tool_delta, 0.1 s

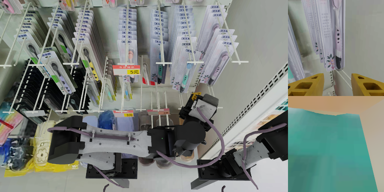R 594 582 412, 2 56 83, 100 2 -4, 94. L 181 567 311, 46 2 89, 88 6 -46, 30. Camera 1371, -2 87 49, 100 2 0

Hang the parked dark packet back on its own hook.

R500500500500500500501 L506464479491503496501
